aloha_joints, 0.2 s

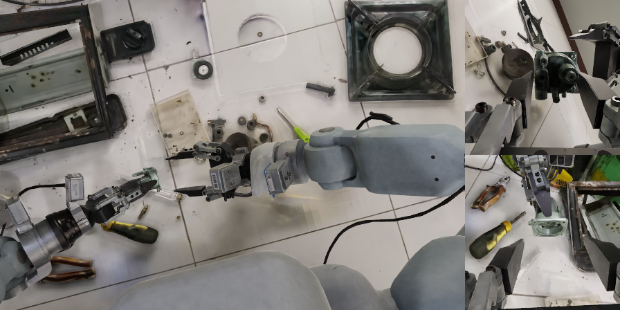R joints -27 43 -68 90 9 21 0, 304 36 177, 20 89 -41, 91 -2 40, 60. L joints 44 -40 51 -68 -94 -3 57, 304 87 163, 28 -95 -16, -38 -26 89, 39. Camera 100 -19 1474, 16 -4 -99, -25 -97 0
[0.761, -0.701, 0.897, -1.183, -1.646, -0.058, 0.999, 0.38, -0.465, 0.753, -1.190, 1.568, 0.151, 0.364, 0.002, 0.59]

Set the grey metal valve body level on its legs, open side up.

[0.761, -0.701, 0.897, -1.183, -1.646, -0.058, 0.999, 0.00, -0.478, 0.790, -1.189, 1.537, 0.150, 0.366, 0.022, 0.59]
